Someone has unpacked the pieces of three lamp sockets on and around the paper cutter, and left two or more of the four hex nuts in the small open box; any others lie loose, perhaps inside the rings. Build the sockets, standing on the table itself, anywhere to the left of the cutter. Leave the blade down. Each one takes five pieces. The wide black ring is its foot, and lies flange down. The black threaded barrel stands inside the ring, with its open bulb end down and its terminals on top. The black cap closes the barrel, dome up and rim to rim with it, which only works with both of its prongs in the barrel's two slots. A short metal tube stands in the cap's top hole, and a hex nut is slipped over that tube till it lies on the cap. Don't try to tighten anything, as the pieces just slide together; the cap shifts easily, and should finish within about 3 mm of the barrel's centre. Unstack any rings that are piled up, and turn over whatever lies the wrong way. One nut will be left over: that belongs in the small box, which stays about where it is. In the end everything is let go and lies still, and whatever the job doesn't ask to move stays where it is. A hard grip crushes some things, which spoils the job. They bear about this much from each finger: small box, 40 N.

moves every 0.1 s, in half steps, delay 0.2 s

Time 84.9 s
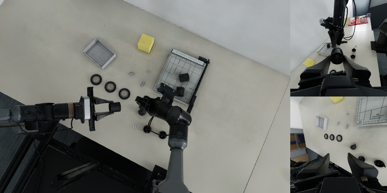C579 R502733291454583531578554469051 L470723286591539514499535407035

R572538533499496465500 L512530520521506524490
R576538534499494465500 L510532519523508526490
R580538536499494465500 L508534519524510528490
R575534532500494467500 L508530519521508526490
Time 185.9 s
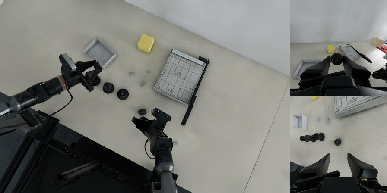C579 R502753274481589542583537458049 L454721327575539554564480426035

R523520514515486475500 L487540509486492521490
R513518514518480476500 L483544507484492523490
R505518515522472477500 L478550504481490526490
R497520515524464477500 L469560500478490533490
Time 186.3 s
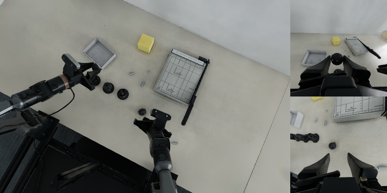C579 R506757275490588547591528468049 L450730328565554553571482432035

R491518516526460475500 L465564497476490535490
R487514515526460477500 L462560491476490535490
R484512513526460479500 L462558485474492535490
R483508509526460479500 L463554477472496534490
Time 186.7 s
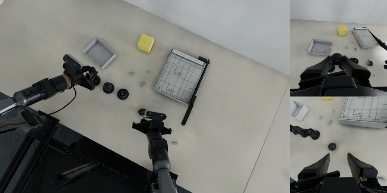C579 R505760277490584554598518490049 L444741327549573548578488439035

R481506506525462481500 L468548470473498530490
R485504505520472488500 L481530477479500520490
R482502503518474488500 L486524478483500516490
R480500500517474491500 L490520481484502511490
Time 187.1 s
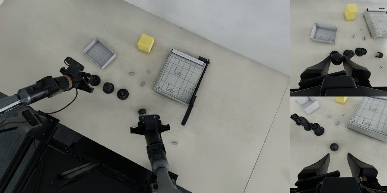C579 R502762278487579560599508511049 L437750322534587537581493442035

R482500499517474491500 L490518481486504511490
R484500499515478493500 L493514485488504510490
R487500498511486496500 L495510495493502505490
R492498500507492497500 L496510501494502503490
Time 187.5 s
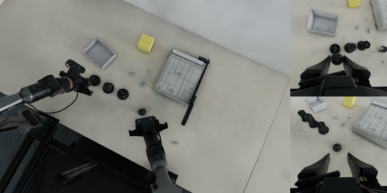C579 R500762278484576563597502523049 L435754318528592528581493442035

R496498499506496499500 L497510505
L496512503498502502490
L496514503498502502490
L496512503
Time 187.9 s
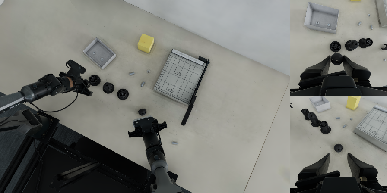C579 R499762278483575564597500526049 L434756317527593525581492442035

L499508504
L501502504
L503500504
L503500504
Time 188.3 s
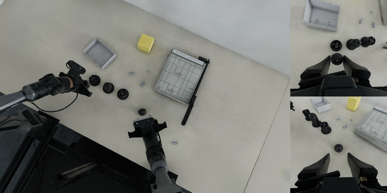C579 R499762278482574565596500526049 L433757317526593525581493442035

L503500504
L503500504
L503500504
hold
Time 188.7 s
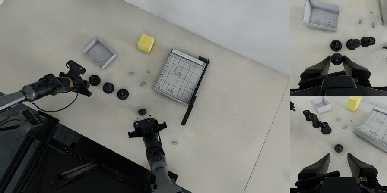C579 R499762278482574565596500526049 L433757317526593525581493442035

hold
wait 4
L508498511
L516500519502500498490
L522502528
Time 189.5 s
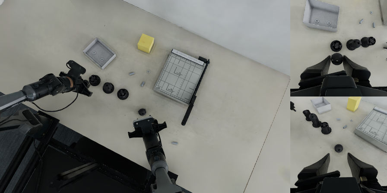C579 R499762278482574565596500526049 L433758318526593525581493442035

L524504532
L524504532
L524504528
L518500521
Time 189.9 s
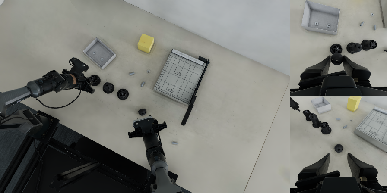C579 R499762278482574565596500526049 L436759322527593525581492442035

L513500516
L511502514
L510506510
L508506509
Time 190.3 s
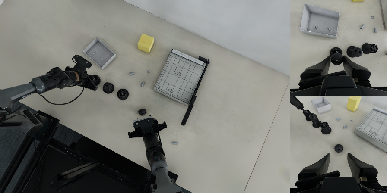C579 R499762278482574565596500526049 L438760325527593525581492442035

L505504505
L503504504
L502504502
L500506500
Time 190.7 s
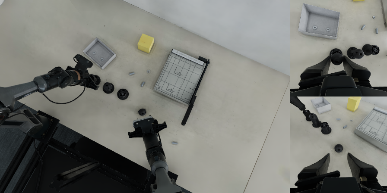C579 R499762278482574565596500526049 L439761326527593525581492442035

L498508498
L497508496
L495506495498498502490
L495506495
